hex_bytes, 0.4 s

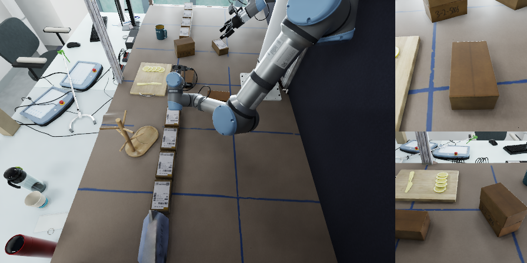R 165 758 1335, -72 69 3, 5 0 100, 88. L -87 913 996, 7 74 66, 99 1 -12, 87. Camera 1003, 1 82 57, 100 -1 0

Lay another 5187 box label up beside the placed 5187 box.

80080080080080080000B81B81181D7FF8047F3000
